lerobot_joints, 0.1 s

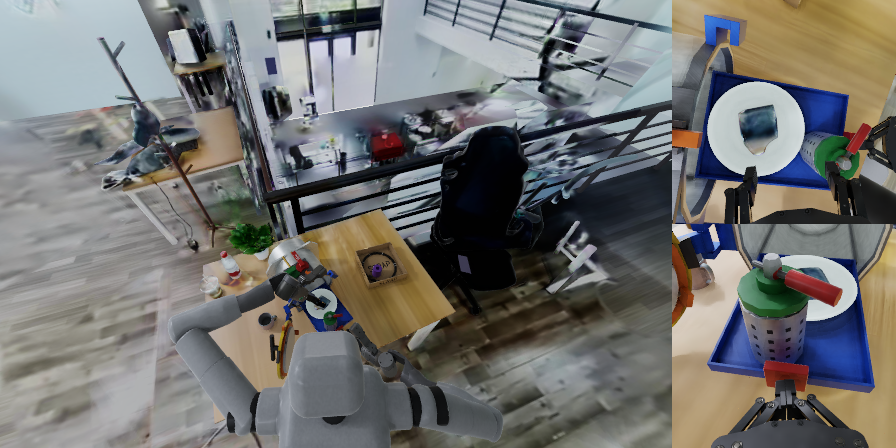R joints -11 51 -46 -122 28 10 -9, 311 -30 110, 63 66 -42, 72 -69 1, 0. L joints -103 47 105 -109 -130 51 27, 408 70 236, 21 -38 -90, -67 -73 16, 66. Camera -65 -12 1292, 65 0 -76, -2 -100 -1
{"right_j1.pos": -10.9, "right_j2.pos": 51.2, "right_j3.pos": -46.1, "right_j4.pos": -121.6, "right_j5.pos": 28.2, "right_j6.pos": 10.2, "right_j7.pos": -9.5, "right_grip.pos": 0, "left_j1.pos": -102.5, "left_j2.pos": 46.6, "left_j3.pos": 105.3, "left_j4.pos": -109.5, "left_j5.pos": -130.5, "left_j6.pos": 50.8, "left_j7.pos": 27.1, "left_grip.pos": 91}

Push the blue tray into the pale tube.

{"right_j1.pos": -5.4, "right_j2.pos": 44.3, "right_j3.pos": -47.0, "right_j4.pos": -117.4, "right_j5.pos": 27.5, "right_j6.pos": 13.9, "right_j7.pos": -8.6, "right_grip.pos": 0, "left_j1.pos": -104.0, "left_j2.pos": 53.6, "left_j3.pos": 102.0, "left_j4.pos": -110.3, "left_j5.pos": -127.7, "left_j6.pos": 55.8, "left_j7.pos": 17.4, "left_grip.pos": 80}
